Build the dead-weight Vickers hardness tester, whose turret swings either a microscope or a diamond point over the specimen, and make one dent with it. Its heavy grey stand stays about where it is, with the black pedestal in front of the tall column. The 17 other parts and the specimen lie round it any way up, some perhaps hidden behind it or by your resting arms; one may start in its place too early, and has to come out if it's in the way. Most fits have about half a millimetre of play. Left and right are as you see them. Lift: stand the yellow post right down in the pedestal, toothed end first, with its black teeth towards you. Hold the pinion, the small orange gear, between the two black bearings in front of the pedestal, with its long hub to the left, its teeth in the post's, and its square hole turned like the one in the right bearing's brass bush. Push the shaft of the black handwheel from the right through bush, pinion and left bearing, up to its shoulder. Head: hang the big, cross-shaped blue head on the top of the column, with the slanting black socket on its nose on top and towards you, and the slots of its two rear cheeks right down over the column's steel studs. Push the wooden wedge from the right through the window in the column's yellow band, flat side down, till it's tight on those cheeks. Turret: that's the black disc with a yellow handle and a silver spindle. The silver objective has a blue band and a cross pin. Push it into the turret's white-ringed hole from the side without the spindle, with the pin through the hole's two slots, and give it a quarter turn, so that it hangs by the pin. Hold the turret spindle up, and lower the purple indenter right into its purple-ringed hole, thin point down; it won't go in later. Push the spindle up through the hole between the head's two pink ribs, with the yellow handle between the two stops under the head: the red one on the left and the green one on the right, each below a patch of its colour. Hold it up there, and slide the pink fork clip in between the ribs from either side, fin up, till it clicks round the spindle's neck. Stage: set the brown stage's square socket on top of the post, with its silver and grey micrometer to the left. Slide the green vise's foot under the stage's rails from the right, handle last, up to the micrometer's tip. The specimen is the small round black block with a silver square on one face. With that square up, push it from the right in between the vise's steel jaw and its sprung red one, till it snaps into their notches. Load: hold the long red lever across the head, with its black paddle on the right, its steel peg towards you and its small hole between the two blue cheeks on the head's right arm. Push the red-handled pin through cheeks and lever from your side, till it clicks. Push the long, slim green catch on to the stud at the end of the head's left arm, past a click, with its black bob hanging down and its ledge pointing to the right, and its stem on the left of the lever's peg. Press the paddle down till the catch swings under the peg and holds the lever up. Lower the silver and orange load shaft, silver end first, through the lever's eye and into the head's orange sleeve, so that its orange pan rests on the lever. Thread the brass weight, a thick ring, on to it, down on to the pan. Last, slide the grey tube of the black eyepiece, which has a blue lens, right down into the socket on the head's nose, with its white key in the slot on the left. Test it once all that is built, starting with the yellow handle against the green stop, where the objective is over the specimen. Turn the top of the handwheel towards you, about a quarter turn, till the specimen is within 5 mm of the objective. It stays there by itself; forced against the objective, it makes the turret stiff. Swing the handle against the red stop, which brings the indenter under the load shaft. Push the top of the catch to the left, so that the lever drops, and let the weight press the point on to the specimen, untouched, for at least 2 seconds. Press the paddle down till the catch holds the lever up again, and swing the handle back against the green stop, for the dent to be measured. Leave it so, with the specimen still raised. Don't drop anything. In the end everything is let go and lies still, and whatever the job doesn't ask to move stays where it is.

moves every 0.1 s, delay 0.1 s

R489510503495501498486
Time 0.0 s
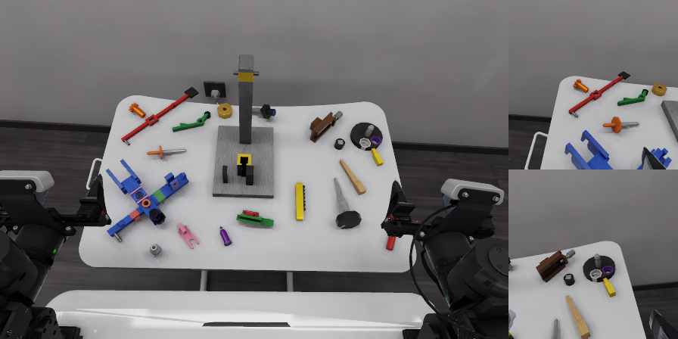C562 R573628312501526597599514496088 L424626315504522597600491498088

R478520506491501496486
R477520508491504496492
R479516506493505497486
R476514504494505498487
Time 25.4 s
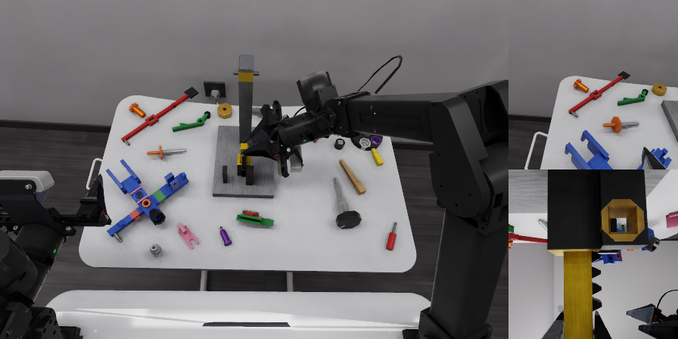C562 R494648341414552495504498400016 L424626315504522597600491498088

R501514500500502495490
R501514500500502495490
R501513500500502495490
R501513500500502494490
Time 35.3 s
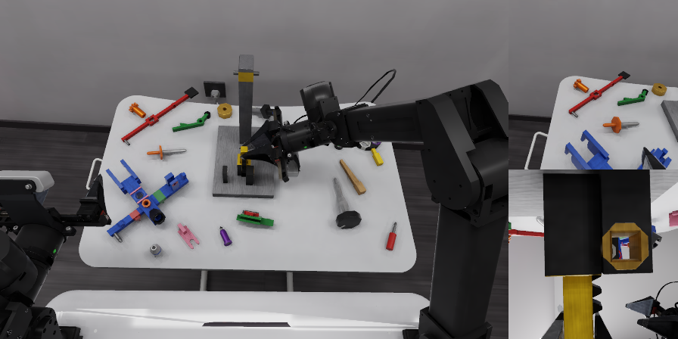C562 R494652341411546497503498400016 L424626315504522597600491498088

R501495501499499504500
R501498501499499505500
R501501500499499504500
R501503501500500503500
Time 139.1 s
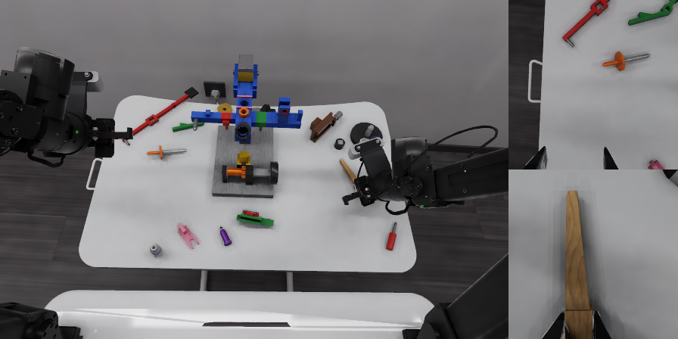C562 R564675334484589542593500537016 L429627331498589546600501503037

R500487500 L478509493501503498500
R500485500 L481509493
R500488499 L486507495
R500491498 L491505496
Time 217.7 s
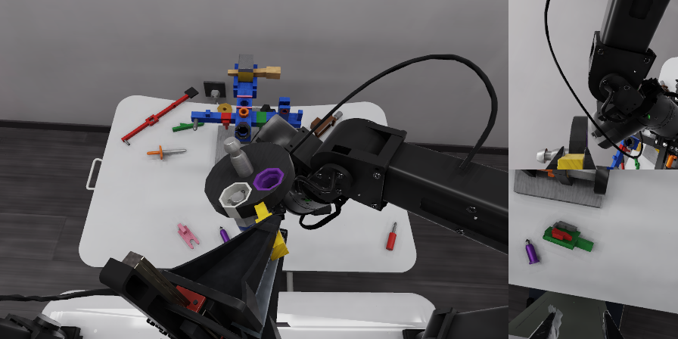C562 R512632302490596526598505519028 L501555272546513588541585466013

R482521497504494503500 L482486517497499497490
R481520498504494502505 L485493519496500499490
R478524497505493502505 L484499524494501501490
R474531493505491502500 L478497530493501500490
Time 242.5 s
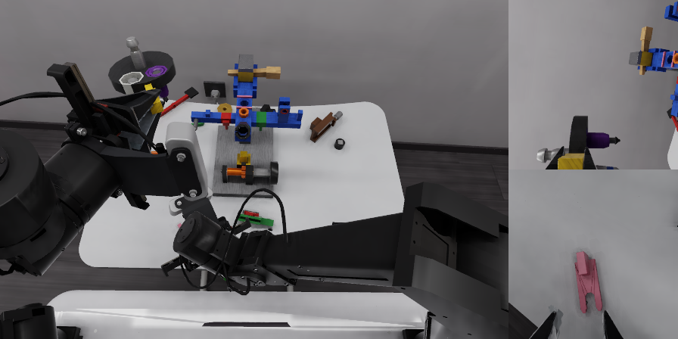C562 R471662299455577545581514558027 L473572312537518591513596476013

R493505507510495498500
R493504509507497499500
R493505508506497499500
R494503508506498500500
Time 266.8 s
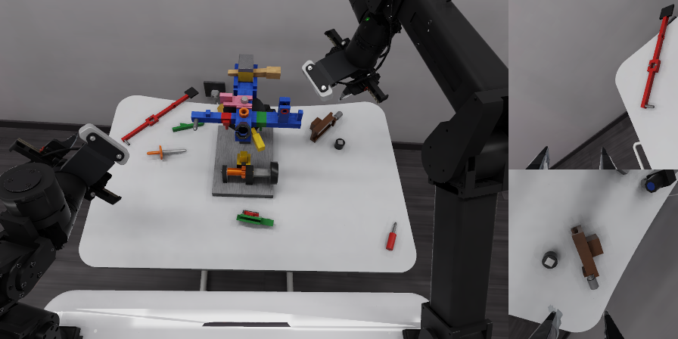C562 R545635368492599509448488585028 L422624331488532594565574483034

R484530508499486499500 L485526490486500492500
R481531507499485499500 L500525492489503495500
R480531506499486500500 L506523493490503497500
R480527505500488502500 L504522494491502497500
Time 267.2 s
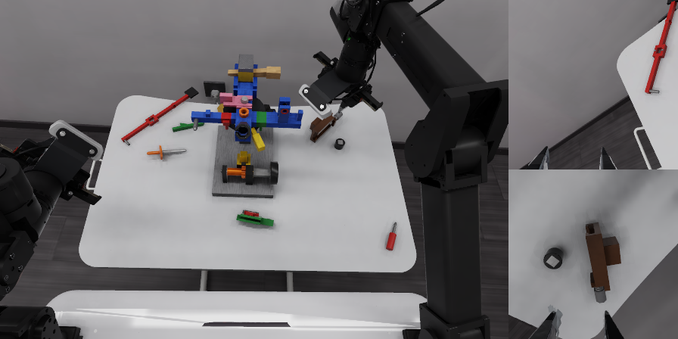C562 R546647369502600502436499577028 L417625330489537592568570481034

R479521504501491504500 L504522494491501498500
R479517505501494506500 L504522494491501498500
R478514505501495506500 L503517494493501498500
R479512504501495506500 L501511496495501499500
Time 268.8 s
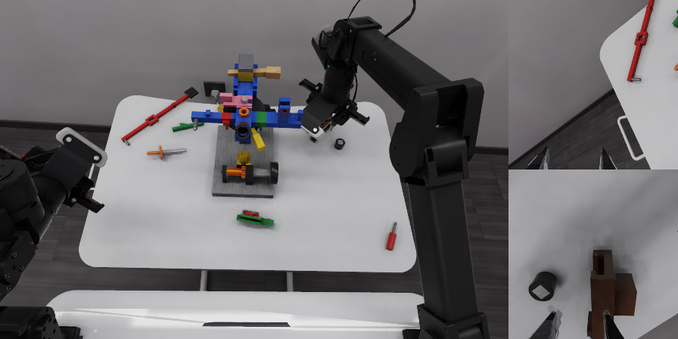C562 R543660368504600499428504569028 L418630328491545589569567474034

R490499503501499504500
R495500501
R498500499
R498500500
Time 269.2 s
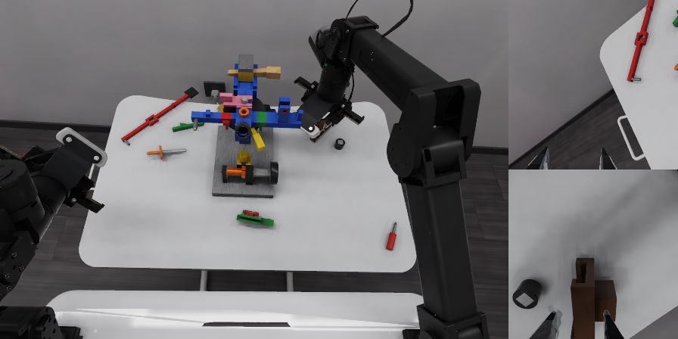C562 R541661369501600500427501568028 L418630328491545589569567474034

hold
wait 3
R500510500
R500521500
R500523500
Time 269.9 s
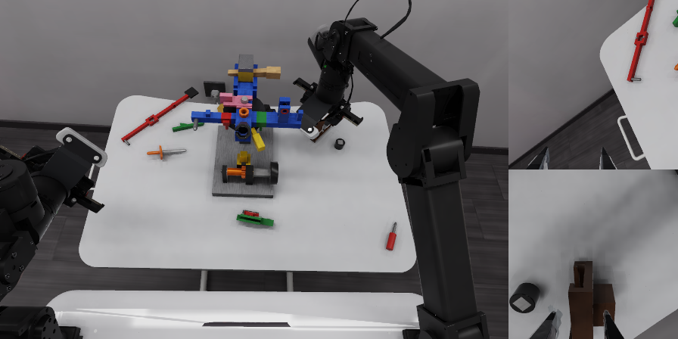C562 R541663369501600500427501568028 L418630328491545589569567474034

R500520501
R500513501
R500508501
R500504500
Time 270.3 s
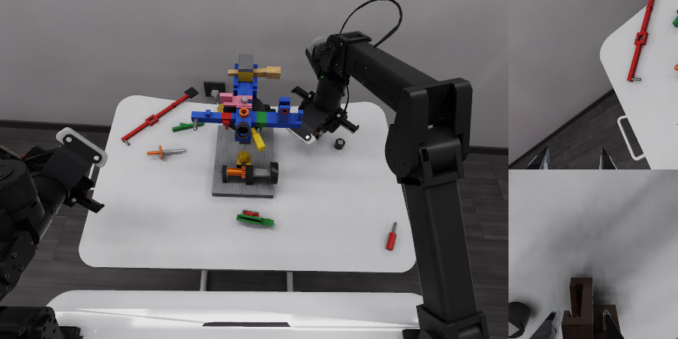C562 R541668369501600501427500568028 L418630328491545589569567474034

R501503500
R501503499
R501503499
R501502499
R501502500500500500471
R501502500500500500471
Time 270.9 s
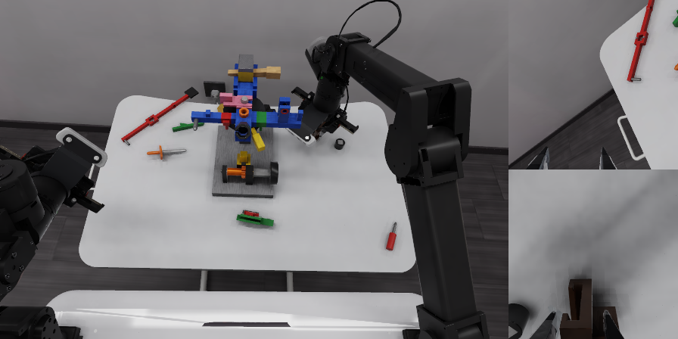C562 R541669369501600501427500568017 L418630328491545589569567474034

R500501500500500500484
R500501500500500500484
R500501500500500500484
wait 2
R500489500
R500478500
R500469500
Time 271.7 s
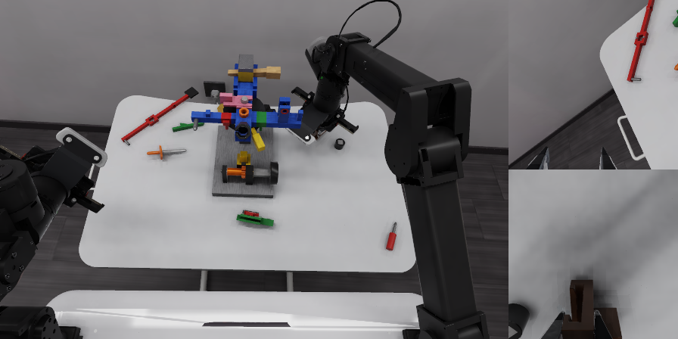C562 R541667369501600501427500568017 L418630328491545589569567474034

R500465499
R501474499
R501485498
R500492498
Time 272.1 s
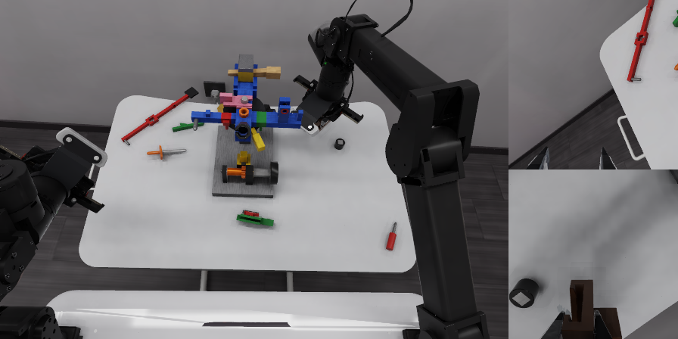C562 R541660369501600500427500568017 L418630328491545589569567474034

R500493499
R500493500
R500493500
R500494500
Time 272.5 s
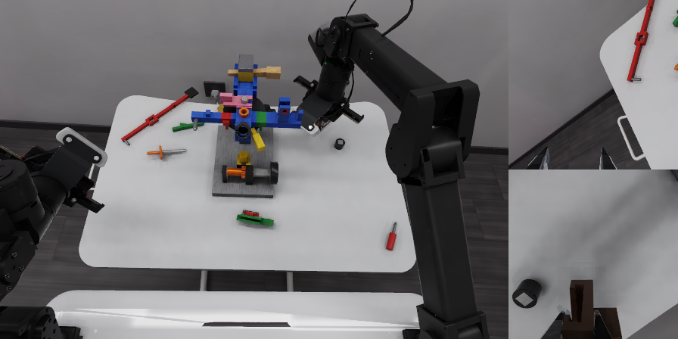C562 R541659369501600500427501568017 L418630328491545589569567474034

R500496500
R500498500
hold
hold
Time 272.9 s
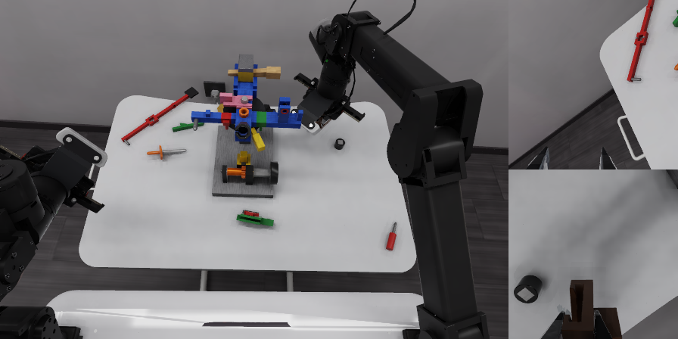C562 R541658369501600501427500568017 L418630328491545589569567474034

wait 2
R506486501502496498490 L504502499498498495500
R512472502504492495490 L507504499495496491500
R516462503505490493490 L508506498493494489500
R516461501505489492490 L507508496492492488500
R515463497504488491490 L507508495492492488500
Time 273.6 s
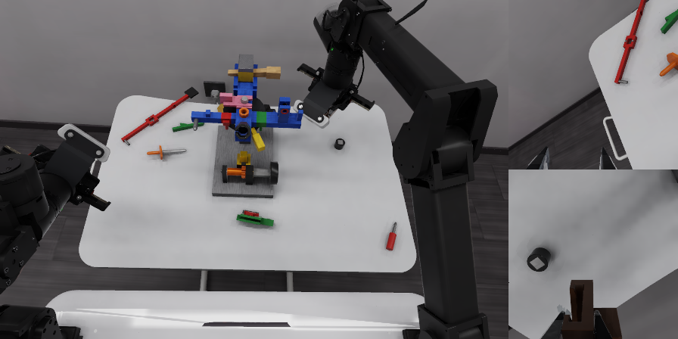C562 R543648370505600506421501561017 L421631328493550586576558472034

R514465496504488491490 L507507495493492489500
R510464494504488491490 L507507494492491489505
R506464491503486490490 L508507493491489488505
R503470492503488491490 L506506494492490490500
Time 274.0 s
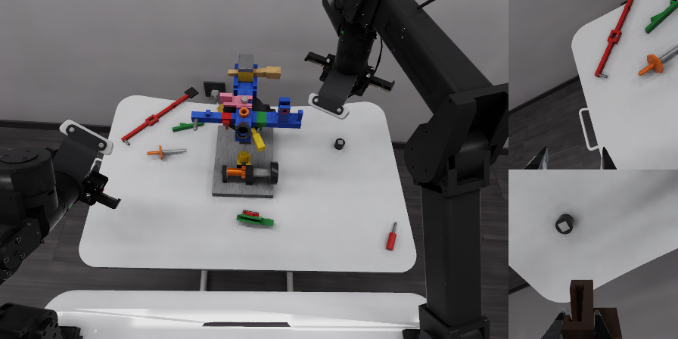C562 R547633367514598512412507548017 L425633326493561579587543475038

R500471490503488490490 L506506492492489490500
R499469487503487489490 L508505490491488489500
R499476489502489491490 L506504492493490492500
R496476488502488491490 L506504490492489492500
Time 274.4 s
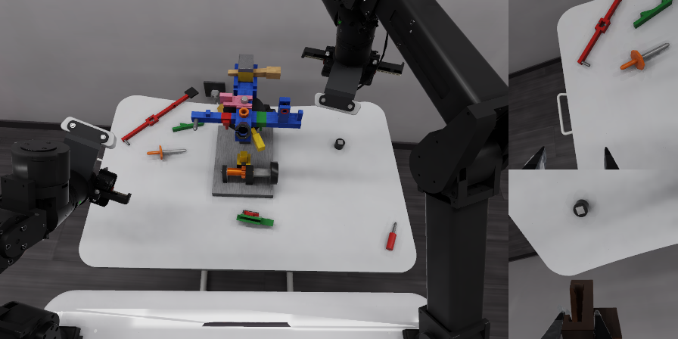C562 R545621363521596519407514534017 L429635324493569572594529481038

R494475485502486489490 L507503488491487491500
R496479488502489490490 L505502490493489493500
R492479487502489490490 L505502488493487493506
R490478485502487489490 L507500487492485492506
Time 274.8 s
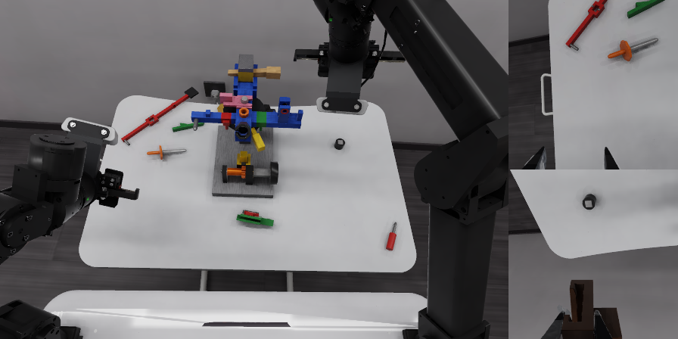C562 R542614358527593525405522520017 L432635320492576565598518491040

R494482489503490491490 L504499490494488494500
R490481487503488491490 L504499488493487494500
R488481485504487489490 L507497485492485493500
R491485489503490491490 L504497488494488495500
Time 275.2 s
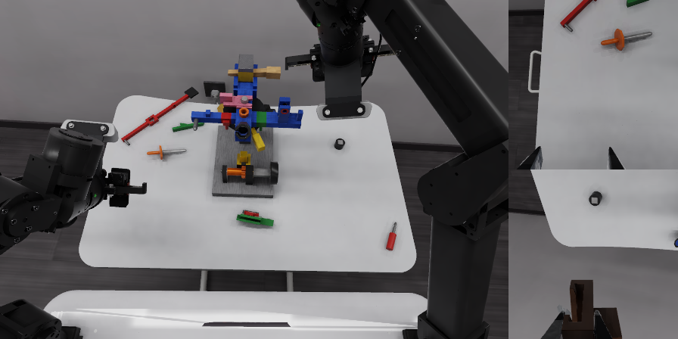C562 R537606352532589533405532506017 L436633317492582557600508504043

R488485487504489491490 L503497487494486496500
R488484485505487489490 L506494485493484495500
R489486489505489491490 L503496488495487496500
R486486489506488492490 L502496487494486496506
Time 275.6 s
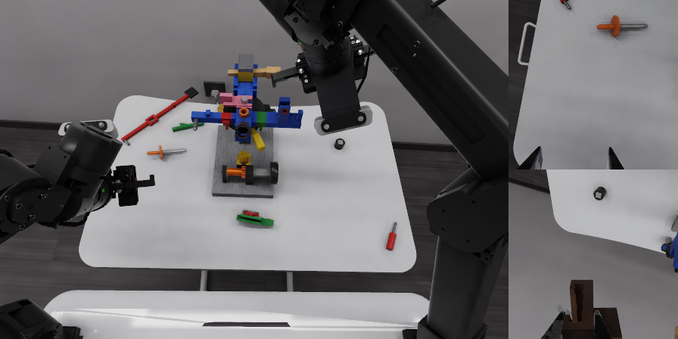C562 R530600344533585541408539492017 L440631313490586549598501518043

R485487487507487490490 L506493485493484495506
R477484481509483489490 L509489483492481493505
R475485479510483490490 L509490481491480492500
R476488480511483491490 L510491481491480492500
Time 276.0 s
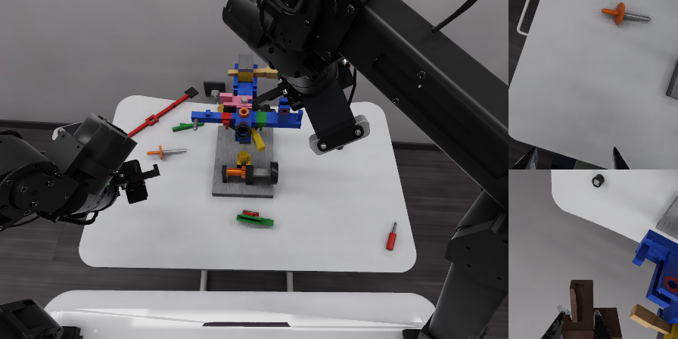C562 R524596338533579552415548480017 L443628309490590542594495534049

R475490479511483492490 L510491482491480492500
R484493490509490494490 L505495487494486496500
R484496489509490495490 L505495488493487496505
R482498484511488495490 L507494487492486495505
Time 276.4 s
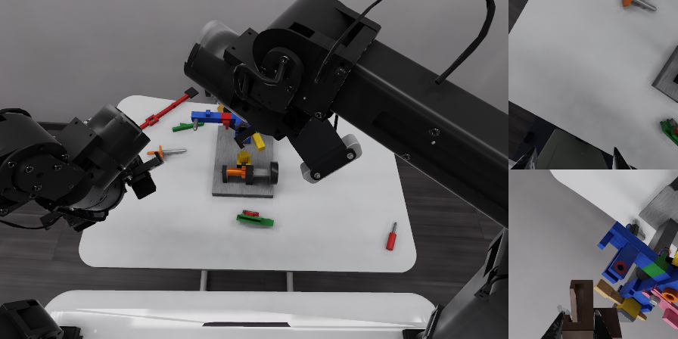C562 R516595329527571565424557469017 L448624304492595531583490555051

R483497486509490496490 L505495489494489496500
R483499486510490497490 L505496488493488496500
R483502482512489497490 L508494488492486495500
R484501484511490498490 L507495489493488496500
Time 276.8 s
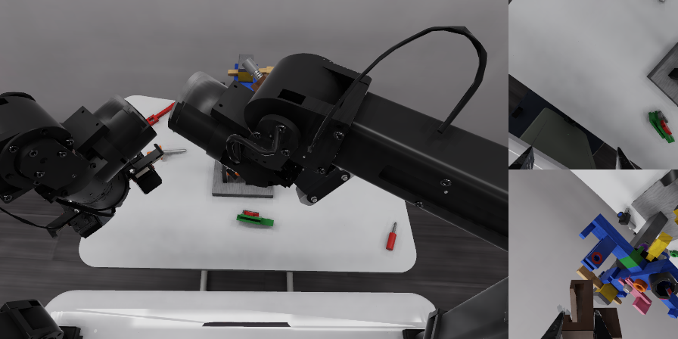C562 R510595321519565574431562463017 L451621301495597524574488566054

R485503484511491500490 L506495489493488496500
R486507481513490500490 L507494489492487495500
R485506481511490500490 L507495490493489496500
R488508481511491502490 L507495490493489496506
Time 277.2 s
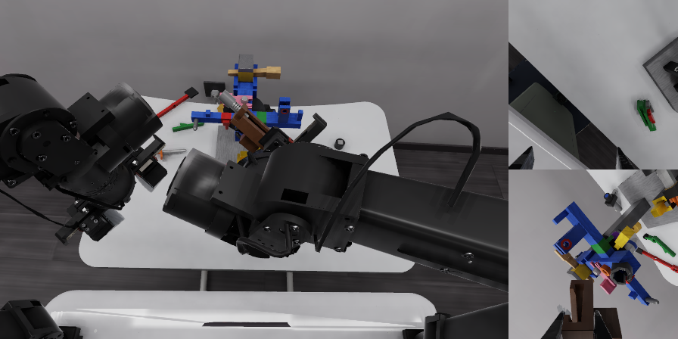C562 R503600310505556582438566458017 L456618298501599515561487578054

R491512479513491502490 L508495490492488496505
R491513478512491502490 L507495491492489496500
R494514479512492504490 L507495491492489496500
R499516478512492506490 L507495492492489496500
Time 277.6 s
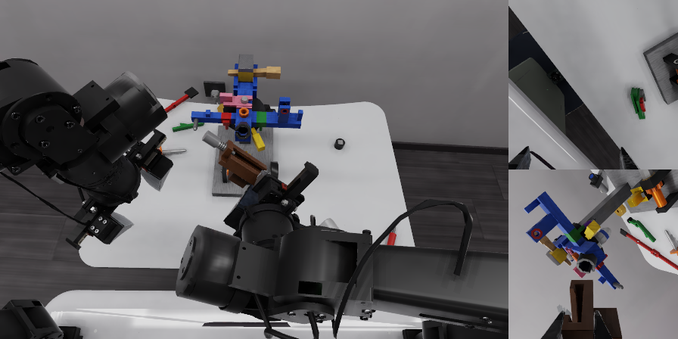C562 R501607301492548588441569458017 L460616296507599508550489586059

R501518476511491506490 L508495492491488496500
R499508487508495504490 L510493492490486494500
R498498498506500503490 L513491492488484493500
R499494504505502502490 L515490493487484492500
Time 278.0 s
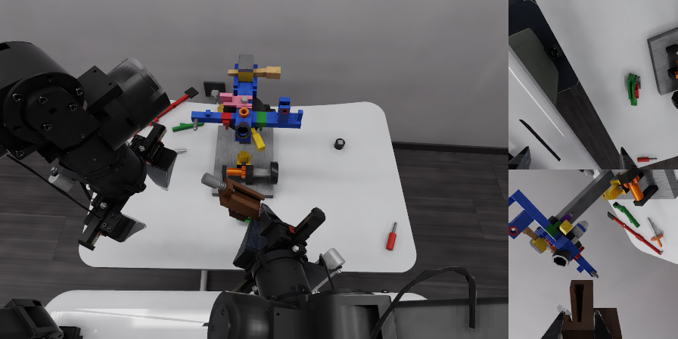C562 R501612294481541589442569456017 L465612295516599500535494594059

R501495504504502500490 L516491493486484492500
R501496503503502500490 L516490494486484492500
R501496503503502500490 L516489495486484492500
R501497502503502500490 L516488497486484492500
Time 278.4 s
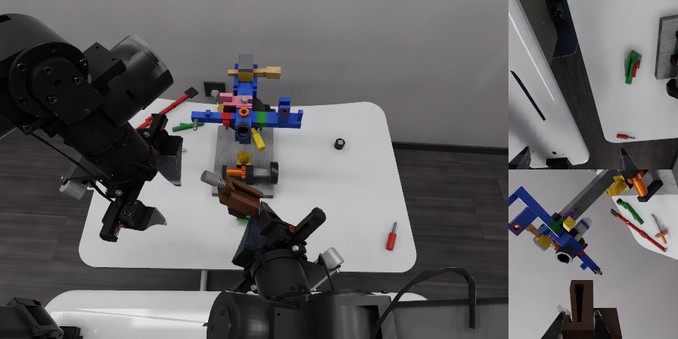C562 R501611294482539590442569458017 L472608295528595491516505599059

R500498501 L517487498486484491500
L517487500485485490500
L518487502485485490500
L517488504486486490500
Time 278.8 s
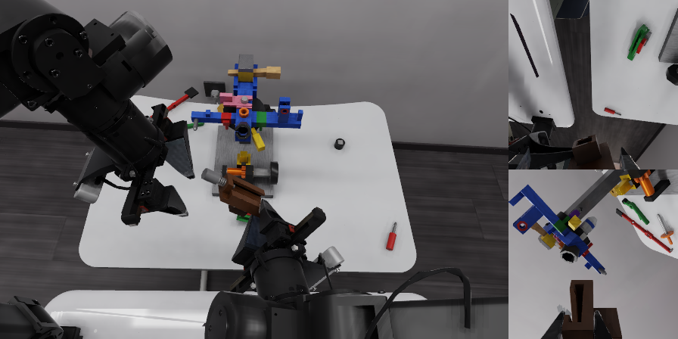C562 R502611295483538591441570460017 L478604296541590484501517599059

L515489504488488491500
L512490503490491493500
L507494500493495496500
L507498500494496497500
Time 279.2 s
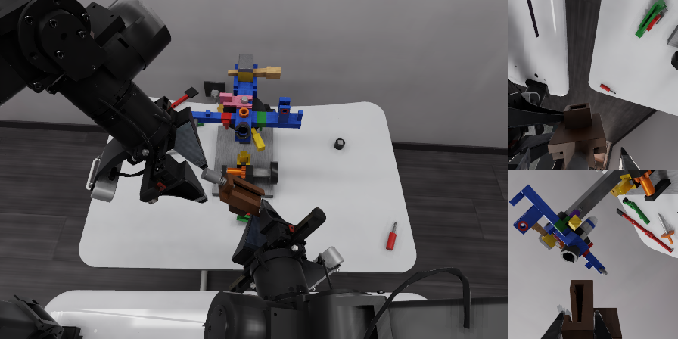C562 R501611295483538591441570460017 L484599299554582480490529595059

L507500500494496497500
L508499501494496496500
L507499500494496497500
L508500500494496497500
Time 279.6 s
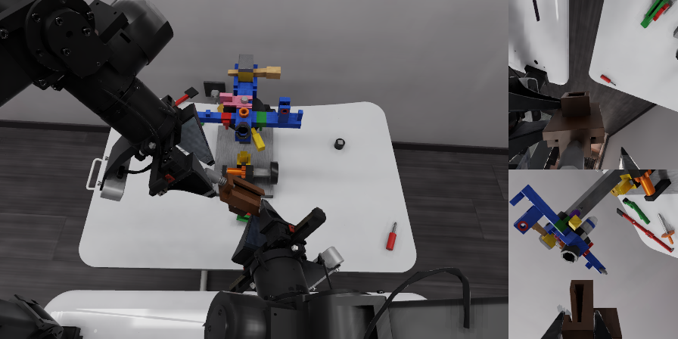C562 R501611295483538591441570460017 L487599300558579479487534593059

L508500500494496497500
L506500499495497498500
L502501497496498499500
L500502496497499500500
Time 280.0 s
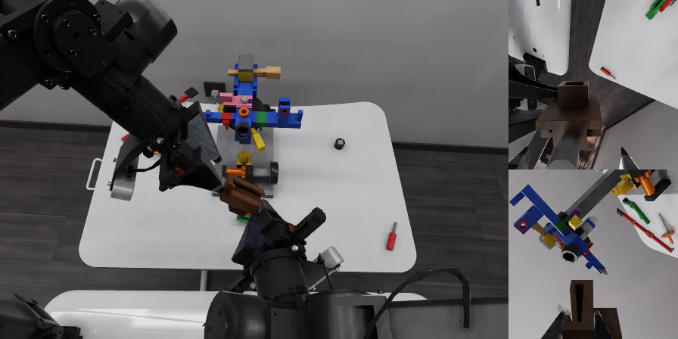C562 R501611295483538591441570460017 L489599301561577479485537592059

L500501496
L500500496
L500500496
L499500496
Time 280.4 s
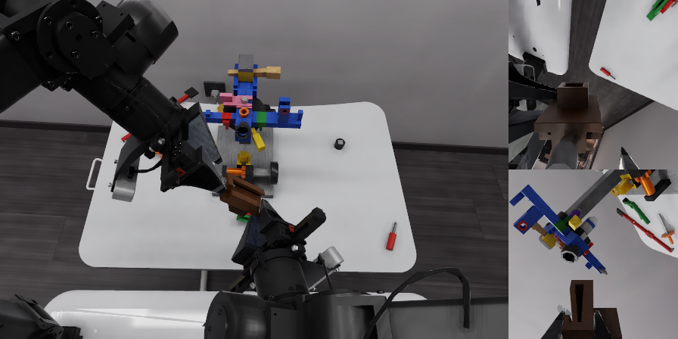C562 R501611295483538591441570460017 L489599301561576479484538591059

L499500497
hold
hold
hold
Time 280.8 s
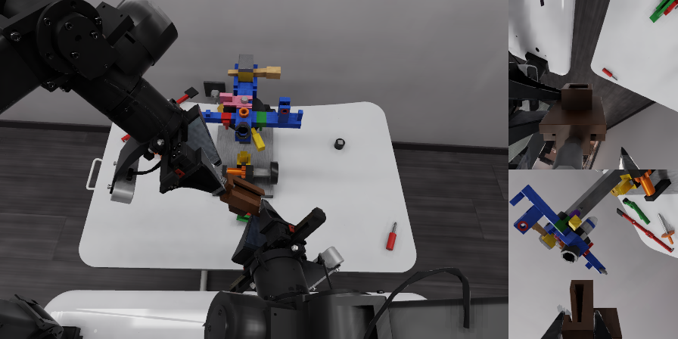C562 R502611295483538591441570460017 L489599300561576478484539591059

hold
L504505498
L508510497
L509511498501499499500
L508509500
L506505501
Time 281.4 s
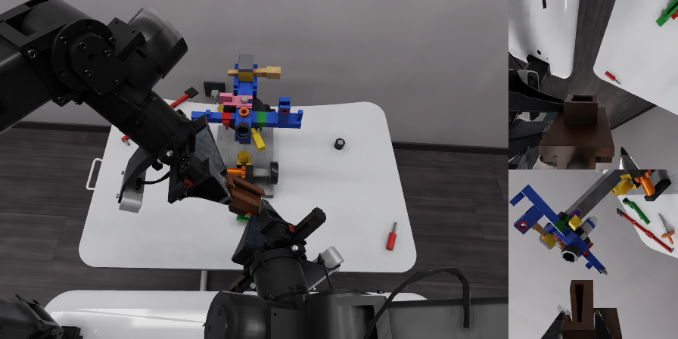C562 R502611295483538591441570460017 L491603298561576477484540590059

L505505502
L504506501
L505506501
L504505502
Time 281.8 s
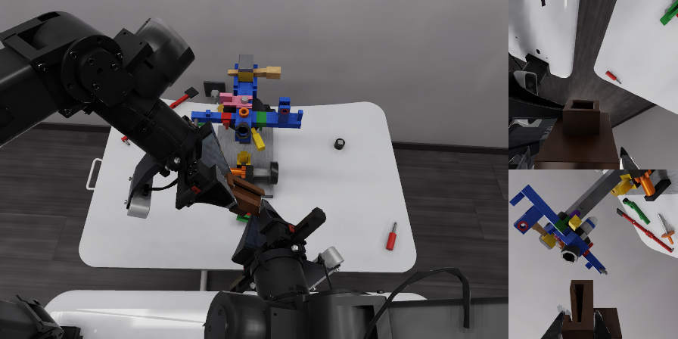C562 R502611295483538591441570460017 L493604297562575477485540590059

L503504503
L502504503
L501503503
L500502504
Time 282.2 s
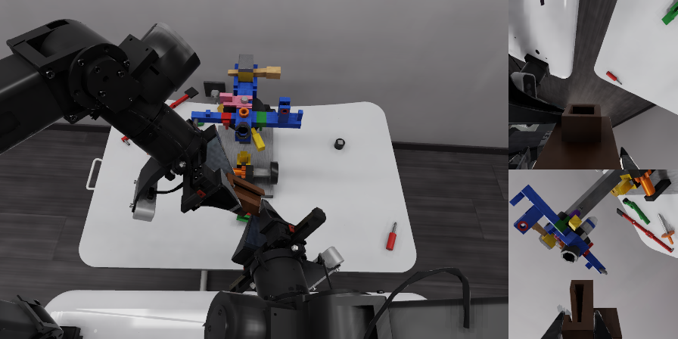C562 R502611295483538591441570460017 L494605297562575477485540590059

L500501504
L500501504
L500501503
L500500502501500500460
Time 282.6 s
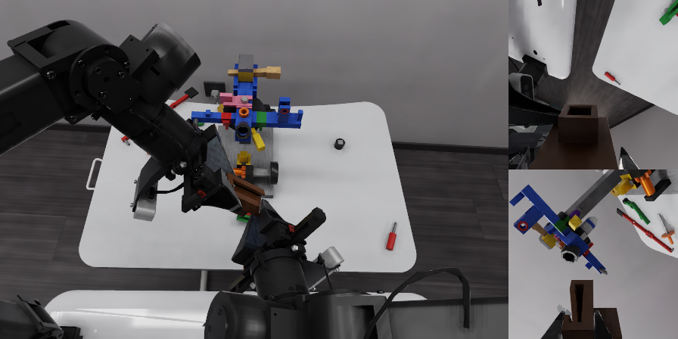C562 R502611295483538591441570460017 L494606297561576478484539591059

L500500501501500500460
L500500500500500500460
L500500500500500499460
L500500500500500499460
